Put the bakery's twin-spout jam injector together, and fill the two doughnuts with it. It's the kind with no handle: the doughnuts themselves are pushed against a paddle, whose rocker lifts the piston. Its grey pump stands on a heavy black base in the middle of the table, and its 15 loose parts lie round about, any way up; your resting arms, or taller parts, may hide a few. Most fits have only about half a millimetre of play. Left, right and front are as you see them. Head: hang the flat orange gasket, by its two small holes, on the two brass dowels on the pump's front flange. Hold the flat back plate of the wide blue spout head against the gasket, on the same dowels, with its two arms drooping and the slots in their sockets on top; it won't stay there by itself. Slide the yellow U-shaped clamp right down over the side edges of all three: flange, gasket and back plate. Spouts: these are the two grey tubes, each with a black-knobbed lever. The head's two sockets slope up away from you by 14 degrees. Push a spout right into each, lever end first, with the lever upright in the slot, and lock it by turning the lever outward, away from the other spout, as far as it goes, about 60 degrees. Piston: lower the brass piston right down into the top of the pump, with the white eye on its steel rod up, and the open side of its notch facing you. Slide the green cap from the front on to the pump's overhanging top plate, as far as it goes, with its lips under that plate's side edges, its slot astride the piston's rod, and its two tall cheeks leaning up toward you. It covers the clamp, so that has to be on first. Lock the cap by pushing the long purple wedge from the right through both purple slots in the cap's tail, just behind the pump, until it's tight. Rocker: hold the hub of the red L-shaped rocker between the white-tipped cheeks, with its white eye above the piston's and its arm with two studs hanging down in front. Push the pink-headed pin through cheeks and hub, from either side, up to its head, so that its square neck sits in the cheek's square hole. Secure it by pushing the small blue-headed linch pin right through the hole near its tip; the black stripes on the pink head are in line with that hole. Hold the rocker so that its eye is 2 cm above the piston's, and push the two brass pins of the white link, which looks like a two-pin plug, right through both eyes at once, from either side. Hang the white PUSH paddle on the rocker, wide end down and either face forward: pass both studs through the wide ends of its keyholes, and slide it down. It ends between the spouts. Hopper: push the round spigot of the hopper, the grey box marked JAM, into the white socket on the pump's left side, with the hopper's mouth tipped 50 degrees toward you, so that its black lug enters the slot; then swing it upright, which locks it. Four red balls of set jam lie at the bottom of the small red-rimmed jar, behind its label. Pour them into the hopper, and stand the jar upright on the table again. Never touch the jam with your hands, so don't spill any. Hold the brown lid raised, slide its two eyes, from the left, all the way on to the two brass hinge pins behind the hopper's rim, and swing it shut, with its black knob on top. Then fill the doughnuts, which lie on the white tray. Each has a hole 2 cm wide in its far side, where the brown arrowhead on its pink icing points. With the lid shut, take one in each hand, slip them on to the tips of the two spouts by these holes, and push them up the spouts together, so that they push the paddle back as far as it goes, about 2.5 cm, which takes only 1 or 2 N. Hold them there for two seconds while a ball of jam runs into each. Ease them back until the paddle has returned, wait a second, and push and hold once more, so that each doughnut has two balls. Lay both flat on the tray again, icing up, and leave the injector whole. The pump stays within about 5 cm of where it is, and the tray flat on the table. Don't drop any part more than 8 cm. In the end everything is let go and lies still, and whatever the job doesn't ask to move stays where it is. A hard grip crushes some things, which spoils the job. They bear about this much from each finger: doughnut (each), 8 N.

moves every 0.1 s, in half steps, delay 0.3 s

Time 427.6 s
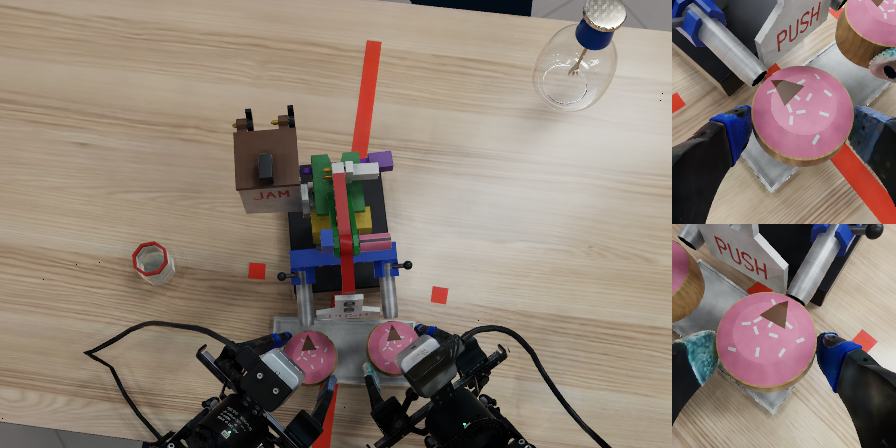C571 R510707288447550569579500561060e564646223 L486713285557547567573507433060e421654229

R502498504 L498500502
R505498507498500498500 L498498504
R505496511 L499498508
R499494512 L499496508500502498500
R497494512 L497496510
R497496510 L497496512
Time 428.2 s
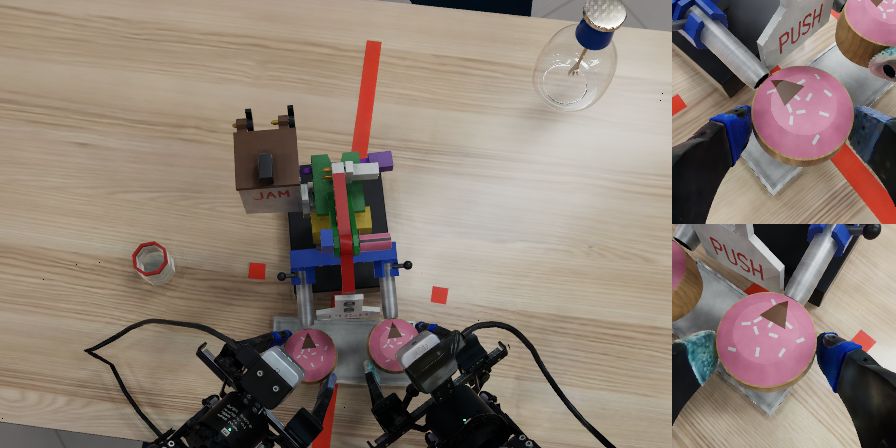C571 R511707289448551568580501561060e564646223 L486713286557547567573507432060e421654229

R497496506 L499494512
R498496502 L499494512
L499496508
L498498504
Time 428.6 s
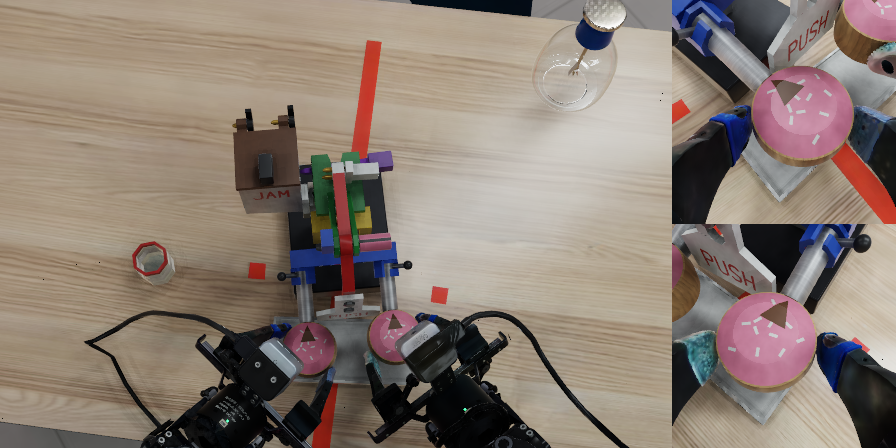C571 R511706291448551568579500561060e564646224 L486713288558546567573506432060e420654230

hold
hold
R499496508 L497496510
R498494516 L498494518
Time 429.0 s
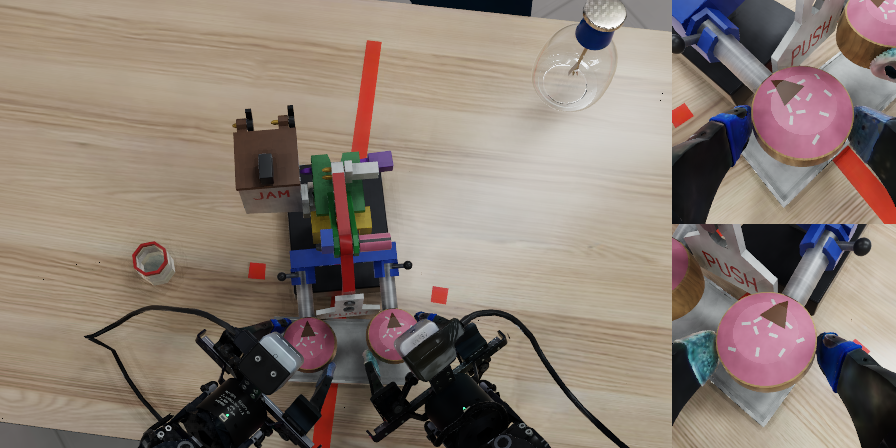C571 R510706291448551568579501561060e564646224 L486712289558546567573506432060e420654231

R498494520 L497492523
R496492519 L497492523
R498494514 L498492518
R498496514 L498492516
R496494517 L498492518
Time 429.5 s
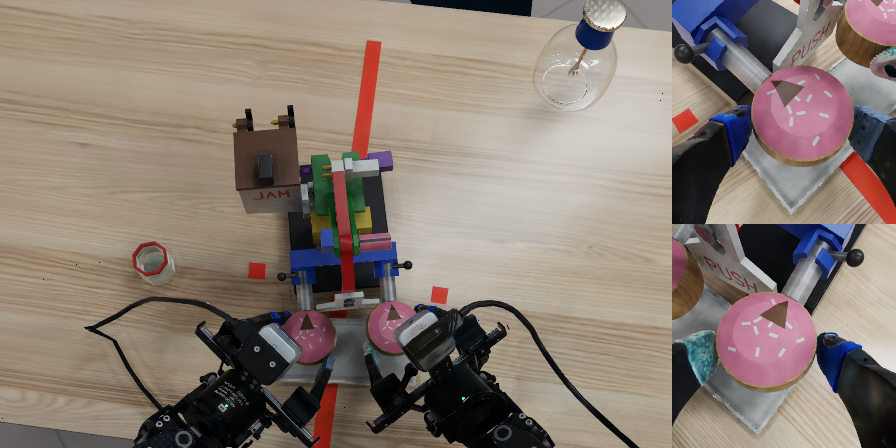C571 R510705294448552568579500561060e564646225 L486712291559547566572506431060e420655232

R498496516 L498492518
R499496510 L499494512
R499498506 L499496508
R500500504 L499496506
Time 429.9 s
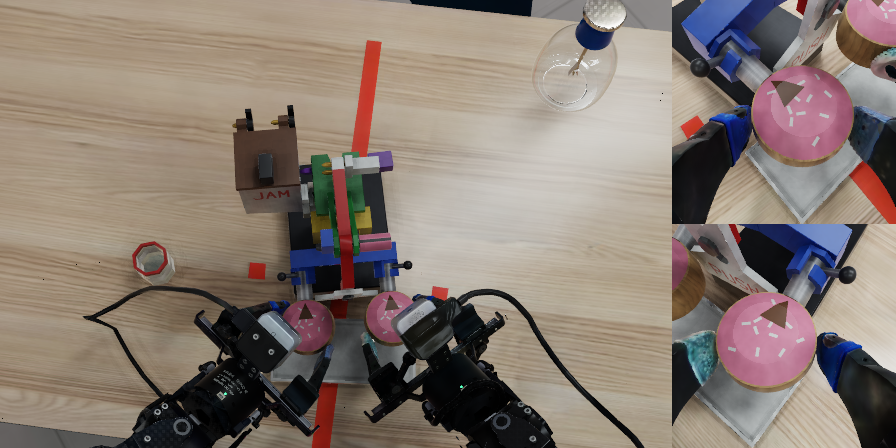C571 R510704296448552568579501561060e564647226 L485711293559547566573506431060e420655233

L498496504
R498498504 L498496504
R498498504 L499496506
R498498504 L498498504
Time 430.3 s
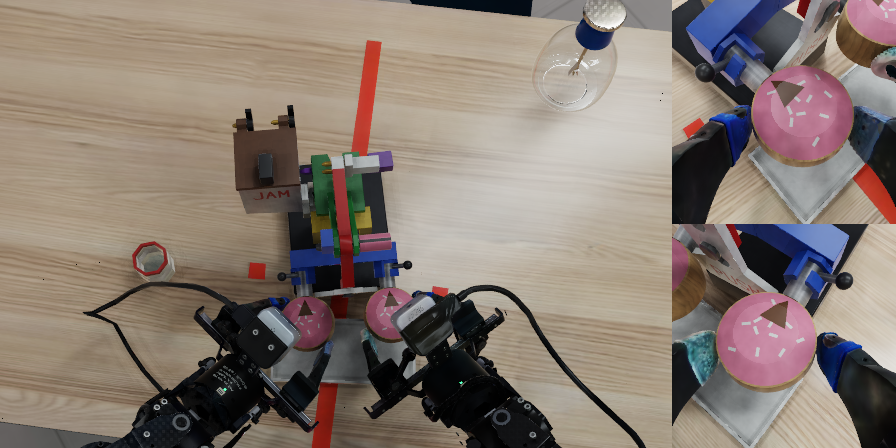C571 R510704297448552568579501561060e563647227 L485711294559547566572506431060e420655234

L498498504
L500498504
L498498504
L498498504
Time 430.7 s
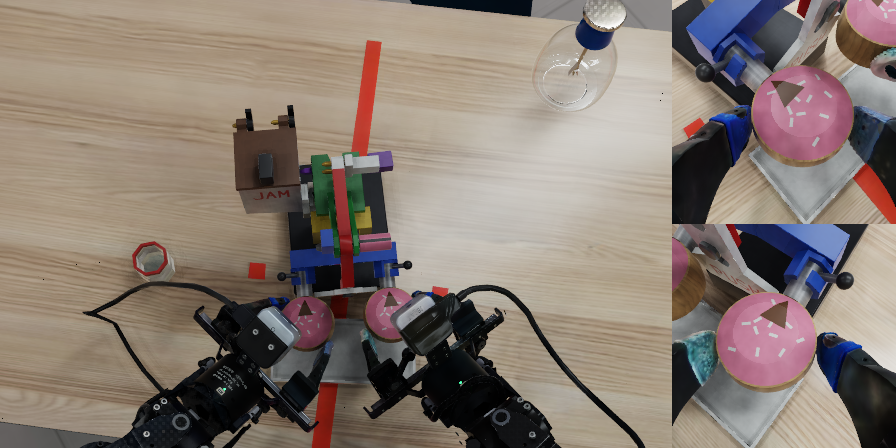C571 R510704297448552568579501561060e563647227 L485711294559547566572506431060e420655234

L498498504
L500498504
L500498504
hold
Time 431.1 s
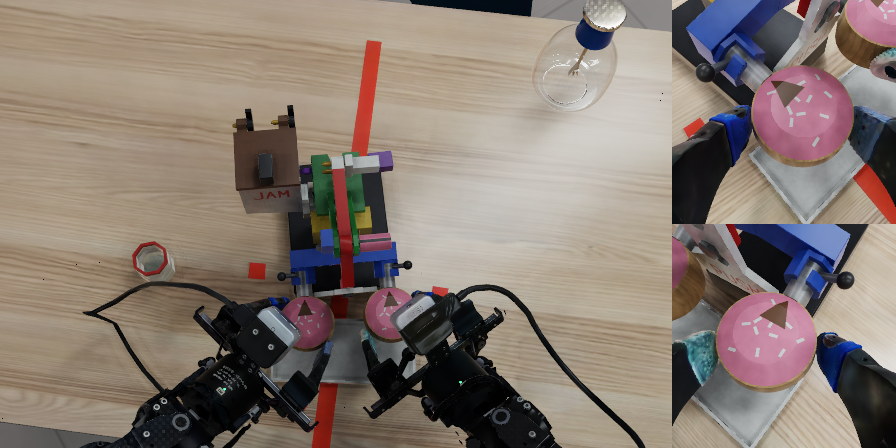C571 R510704297448552568579501561060e563647227 L485711294559547566572506431060e420655234

L498498504
hold
hold
hold
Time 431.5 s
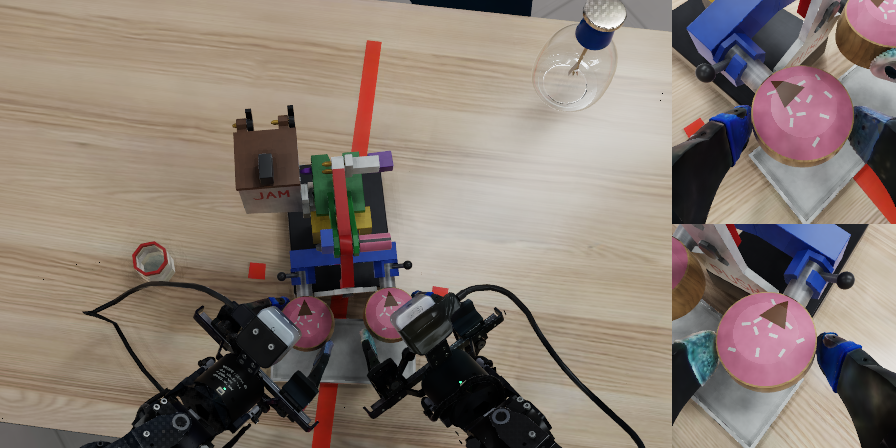C571 R510704297447552568579501561060e563647227 L485711294559547566572506431060e420655234

hold
hold
hold
hold
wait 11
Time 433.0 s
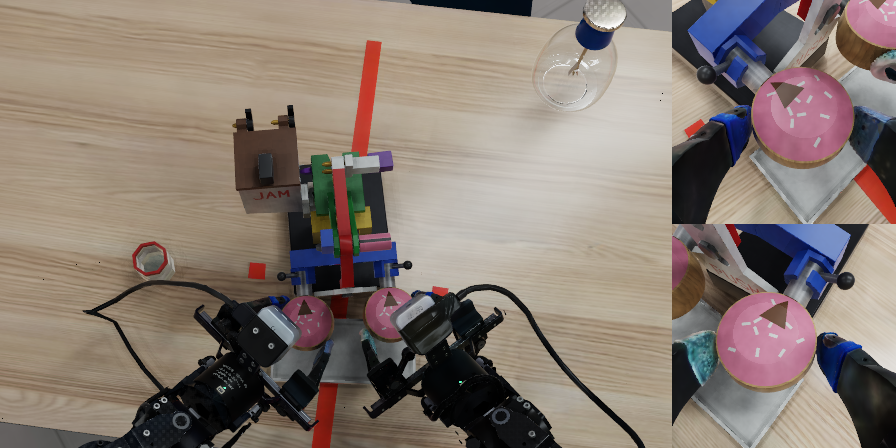C571 R510704297447552568579501561060e563647227 L485711294559547566572506431060e420655234

hold
hold
hold
hold
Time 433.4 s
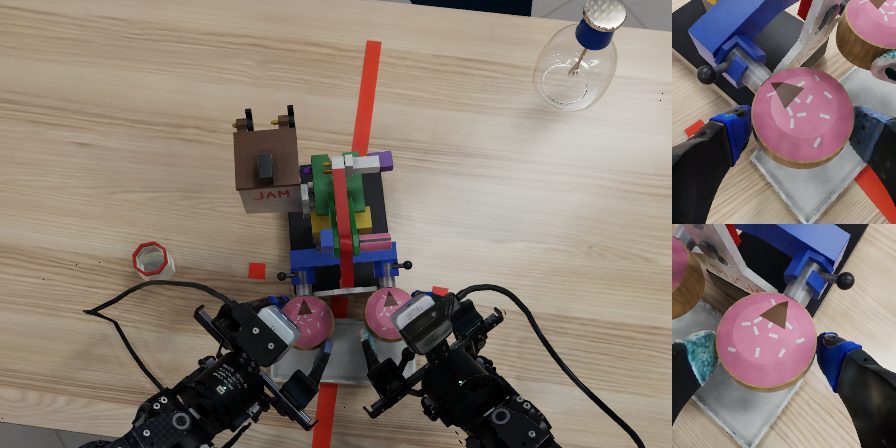C571 R510704297448552568579501561060e563647227 L485711294559547566572506431060e420655234

hold
hold
hold
hold
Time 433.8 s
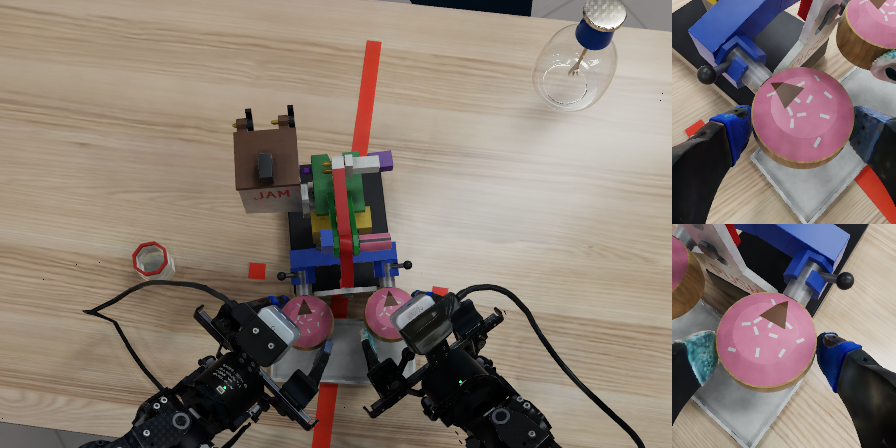C571 R510704297448552568579501561060e563647227 L485711294559547566572506431060e420655234

hold
hold
hold
hold
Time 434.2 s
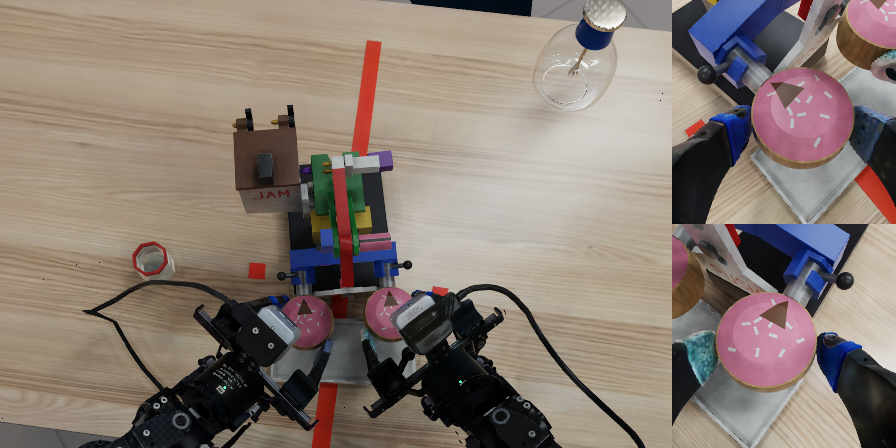C571 R510704297448552568579501561060e563647227 L485711294559547566572506431060e420655234

hold
R503504490 L501504488
R503508477 L503508477498500502500
R505512471498500498500 L505512469
R504516467493498495500 L508514463492504503500
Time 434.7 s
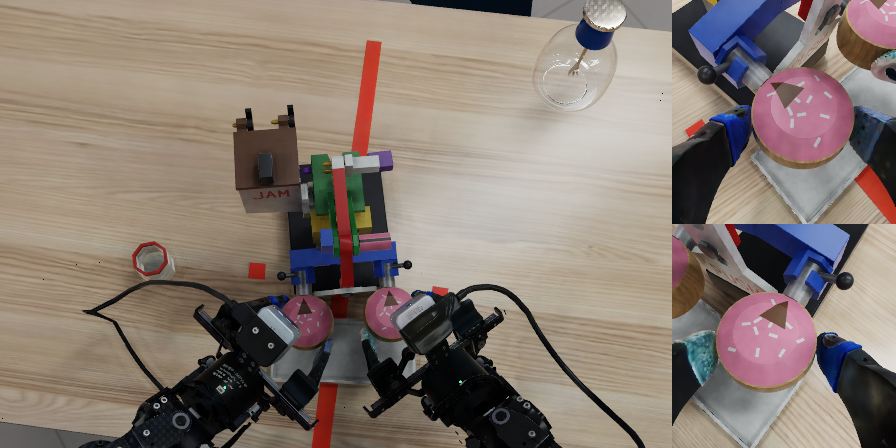C571 R510704297448551568579501561060e563647227 L485711294558547566573506432060e420655234

R502518466494496497500 L509518459490506503500
R502520468494496497500 L510518463490506501500
R502520468492496497500 L510520461490508501500
R504522465491496495500 L511522454488508503500
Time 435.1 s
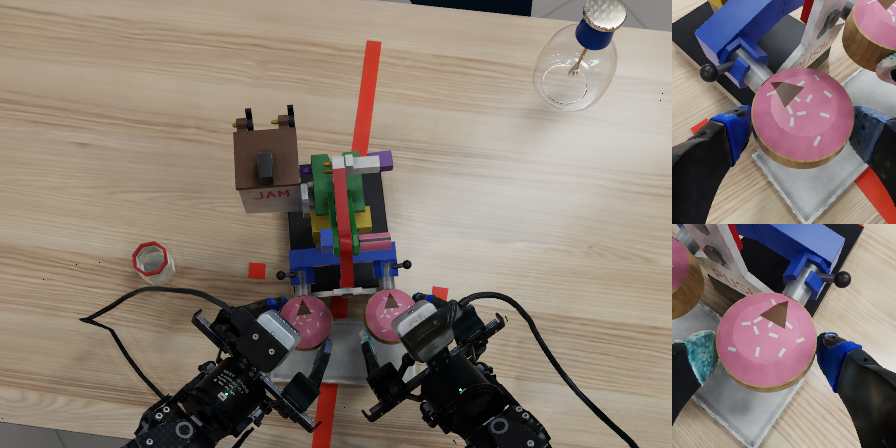C571 R510703296448549570581500559060e563647226 L485710294556545569575509434060e420655232

R506524463491496495500 L511522452488508503500
R506526463492498497500 L513522452488508501500
R504524467492498497500 L511522456488508501500
R505524471489496495500 L512520460488508501500
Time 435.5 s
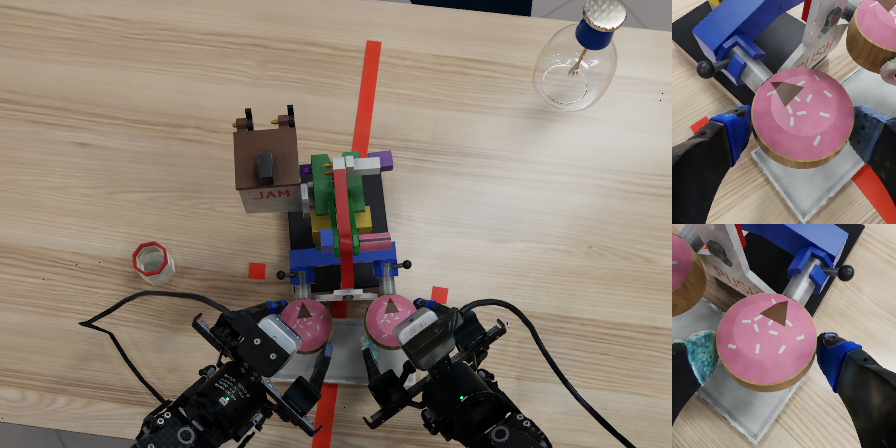C571 R510703294448548571580499560060e564646225 L485710293555545570575509434060e420655232

R503522475489496495500 L512518464490508501500
R505524473489496495500 L510518465490508501500
R503522473489496495500 L510518465488508501500
R503524473489496495500 L512518464488508501500
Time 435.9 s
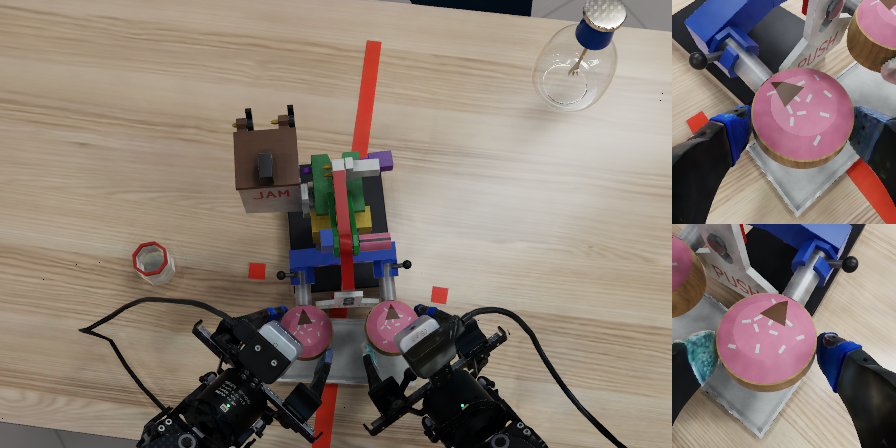C571 R510704293448548571581499559060e564646224 L485710292555546570575509434060e420655231

R502516482494498497500 L509512475492508501500
R501510488 L506506485496506498500
R501508494 L503504492
R502504496 L501502494
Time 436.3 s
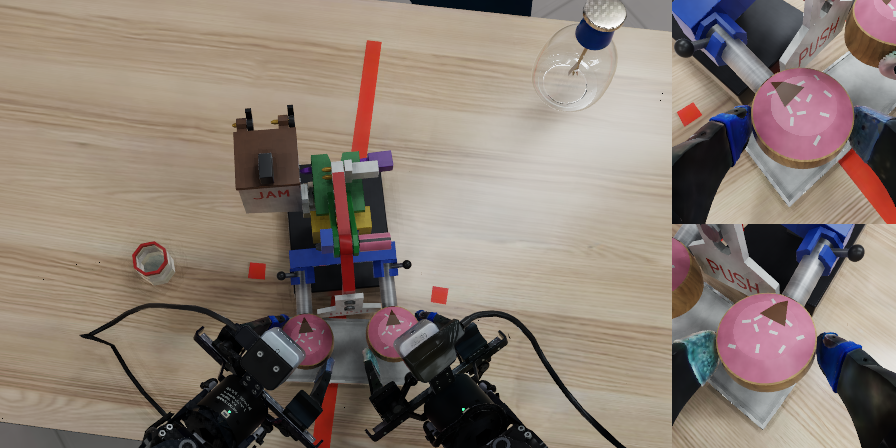C571 R510705291448550570580499560060e564646224 L485712289556549567574508433060e420654231

R502504498
hold
hold
hold
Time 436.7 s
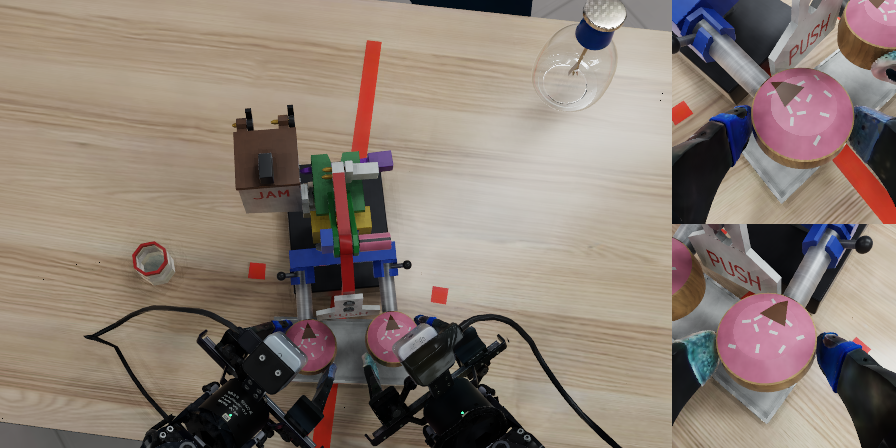C571 R510706291448551569580500560060e564646224 L486712288557549566573507432060e420654231

hold
hold
hold
hold
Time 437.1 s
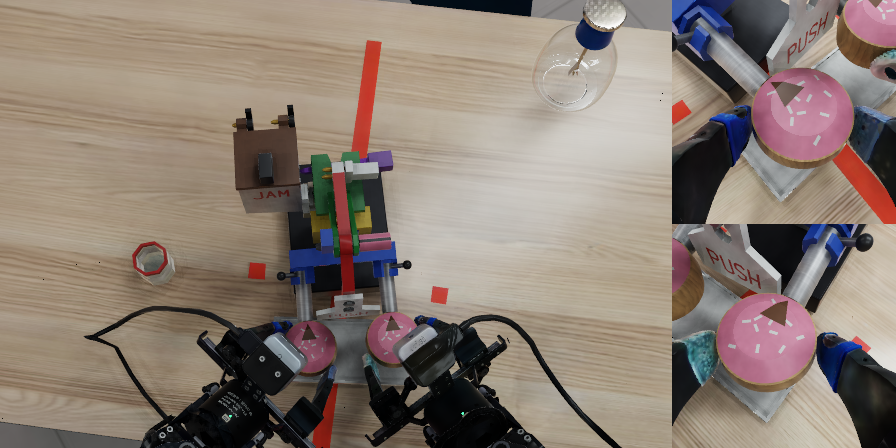C571 R510706290448551569580500560060e564646224 L486712288557549565572507431060e420654231

hold
hold
hold
hold
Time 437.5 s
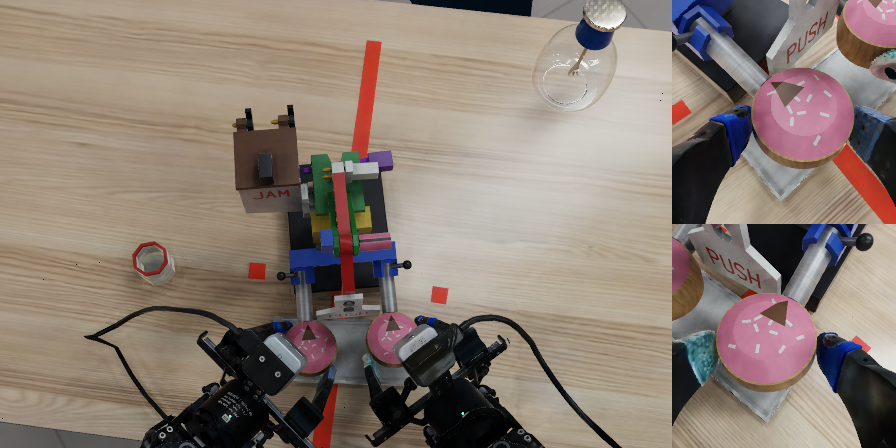C571 R510706290448551569580500560060e564646224 L486712288557549565572507431060e420654231

hold
hold
hold
hold
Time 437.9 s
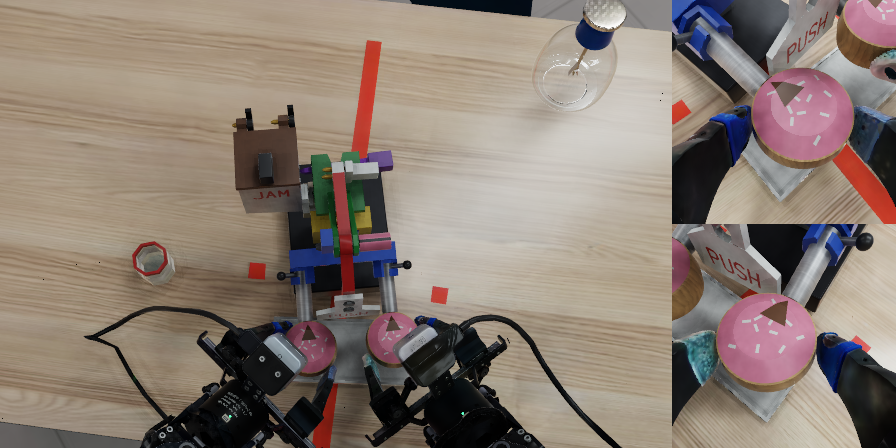C571 R510706290448551569580500560060e564646224 L486712288557549565572507431060e420654231

R499496510502500502500 L499498512502500500500
R498494520504500504500 L497496523504500498500
R499492524507500505500 L495494527506500495500
R499490526506502503500 L493492529506500497500
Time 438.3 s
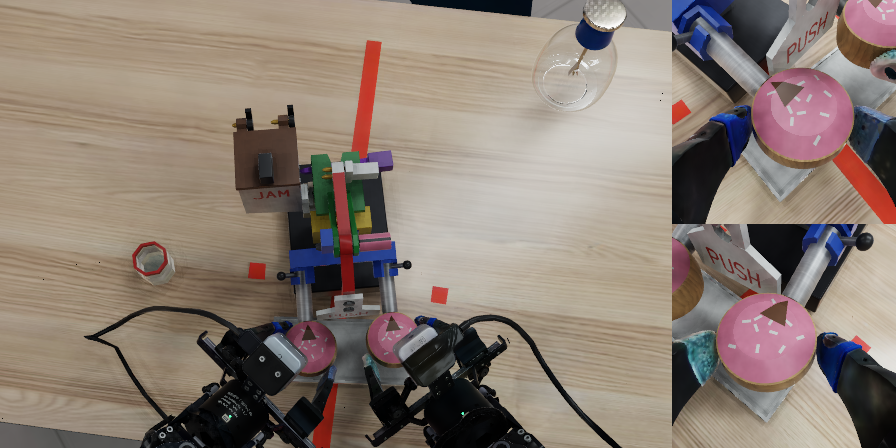C571 R510706290448551568580500560060e564646224 L486712288558549565572506431060e420654231

R499492522504502504500 L495490527
R498490518504502504500 L496492521
R500490518504502504500 L496492521506498497500
R499490522506502503500 L495492523506498497500
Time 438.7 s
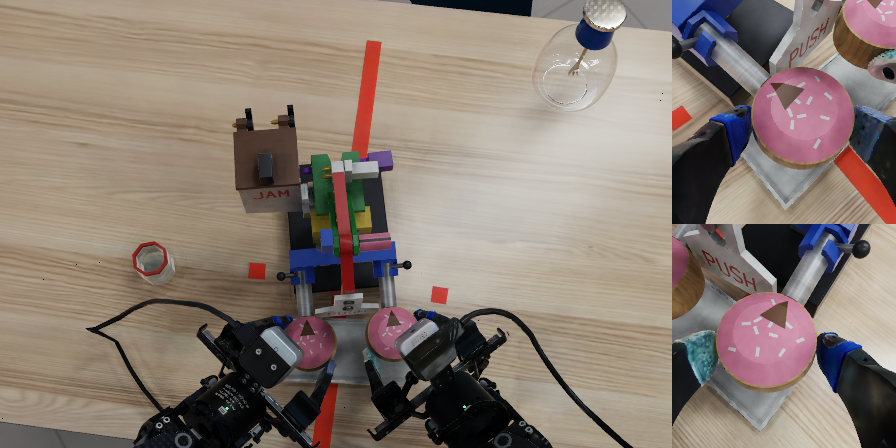C571 R510706292447550568579500562060e564647225 L486712290560548564571505430060e420654232

R499488526507502505500 L495490527506498497500
R499488524507502505500 L497490525506498497500
R500490518504502504500 L496492519
R499490512 L498494514
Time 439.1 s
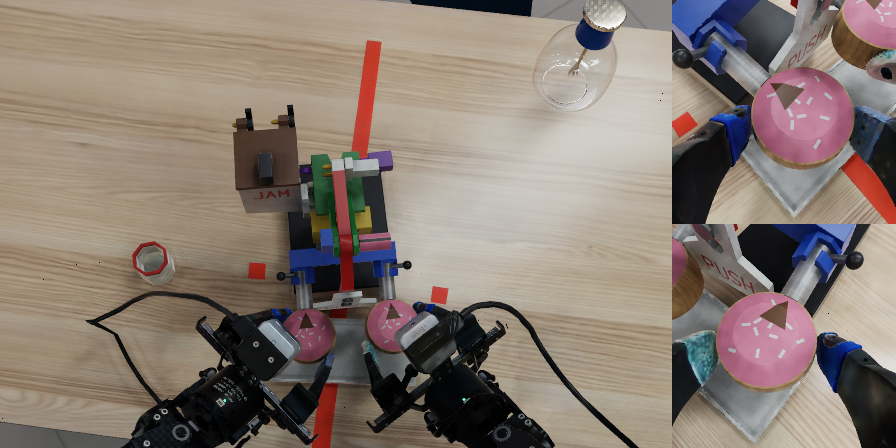C571 R510706294446548569579500562060e563647226 L486712291560547564571505430060e420655233

R499490510 L497494512
R499490510 L497494512
R499492510 L497494512
R501492510 L497494512
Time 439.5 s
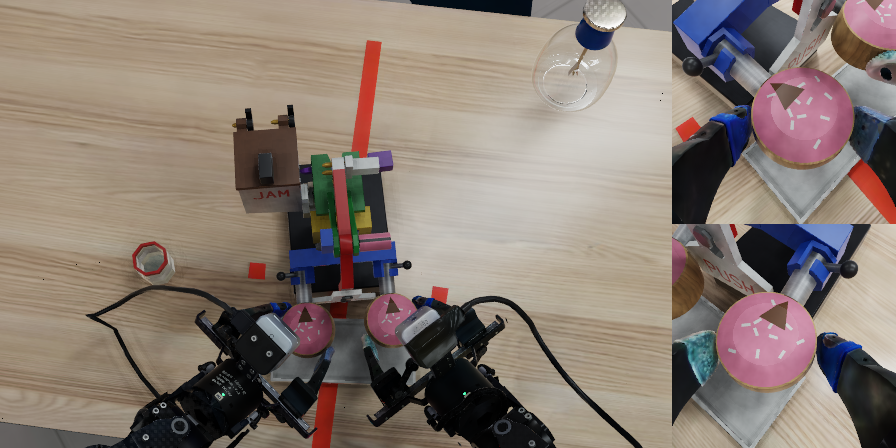C571 R510705296445547570579500562060e563648226 L486712293561546565571505430060e420655233

R499492508 L497496510
R498496504 L499496506
R498496502 L498498504
R498496502
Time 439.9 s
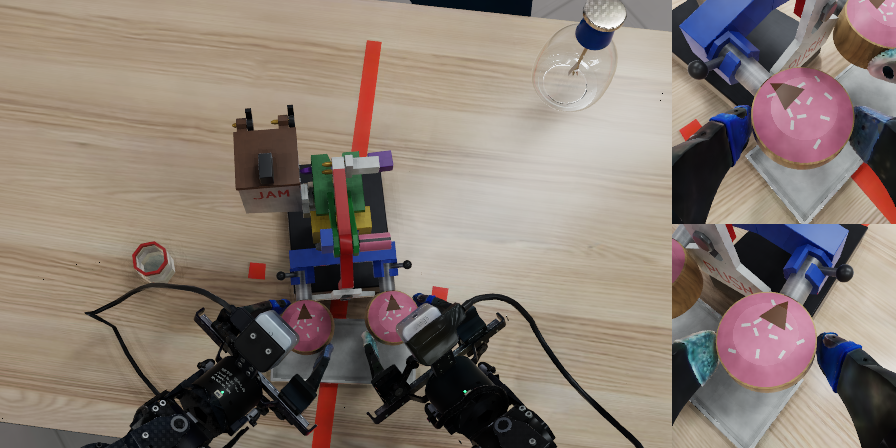C571 R510705296446546570579500561060e563648226 L486711294561545565571506430060e420655234

hold
hold
hold
hold
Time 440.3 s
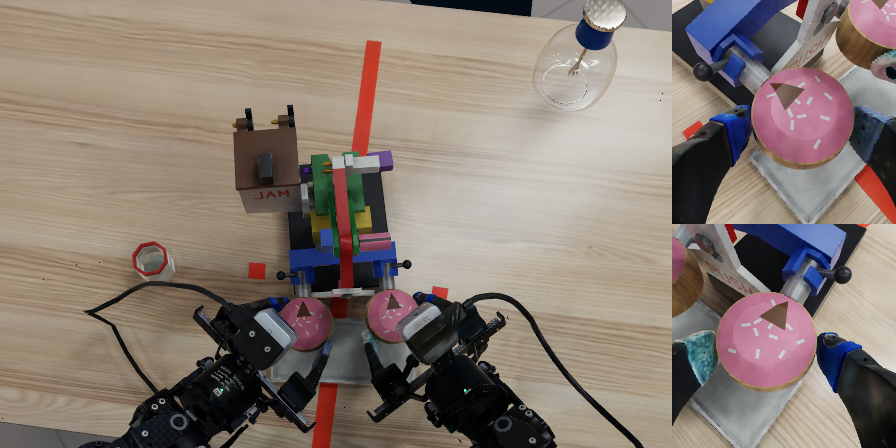C571 R510705297446546570579500561060e563648226 L485711294560545566572506430060e420655234

hold
hold
hold
hold
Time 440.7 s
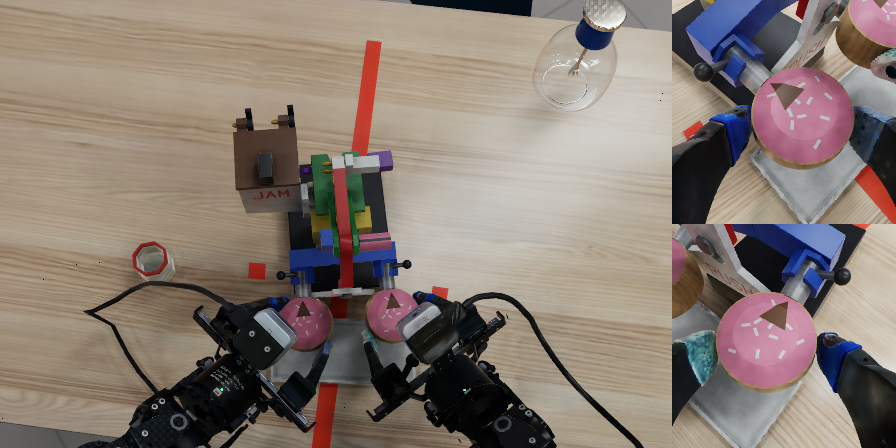C571 R510704297446546570579500561060e563648226 L485711294560545566572506430060e420655234

hold
hold
hold
hold
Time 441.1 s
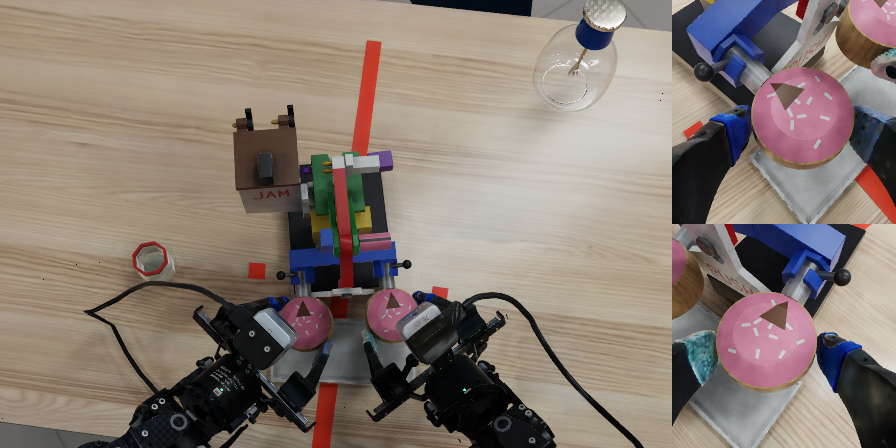C571 R510704297446546570579500561060e563648226 L485711294560545566572506431060e420655234

hold
hold
hold
hold
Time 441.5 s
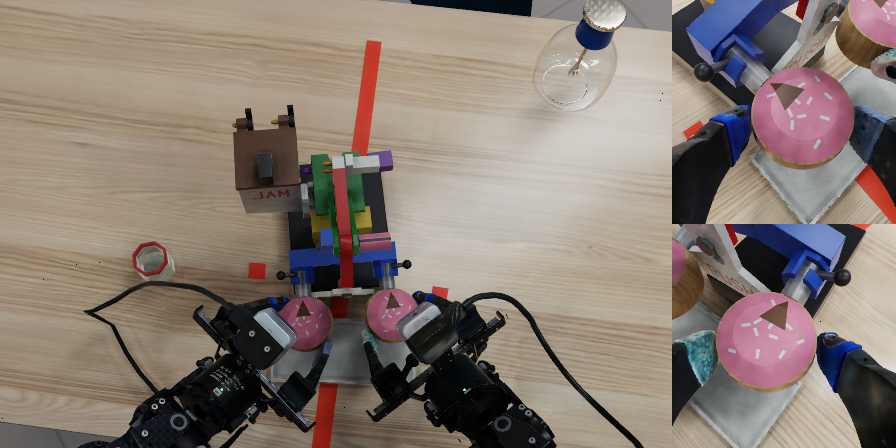C571 R510704297446546570579500561060e563648226 L485711294560545566572506431060e420655234

hold
hold
hold
hold
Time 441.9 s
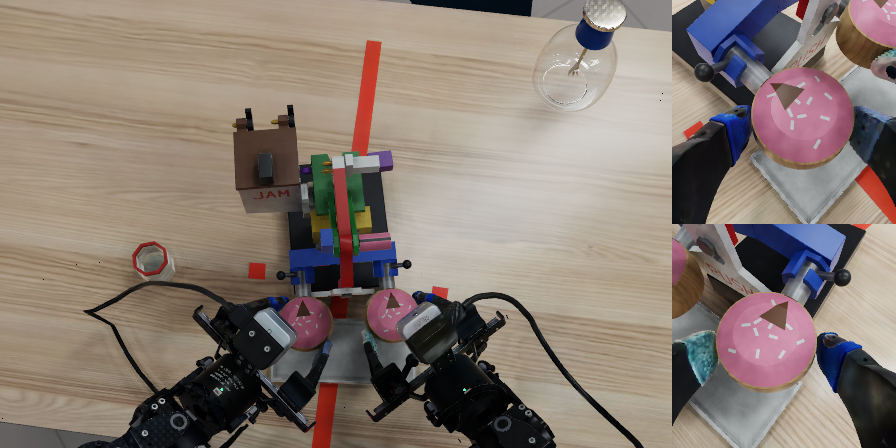C571 R510704297446546570579500561060e563648226 L485711294560545566572506431060e420655234

hold
hold
hold
hold
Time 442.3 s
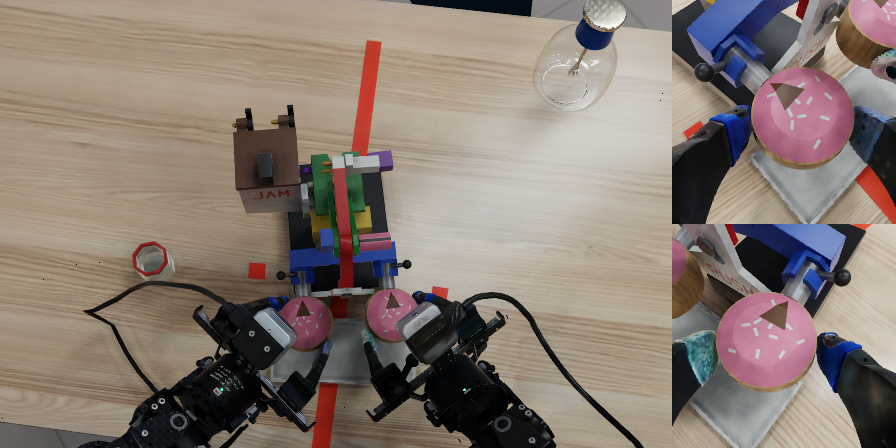C571 R510704297446546570579500561060e563648226 L485711294560545566572506431060e420655234

hold
hold
hold
hold
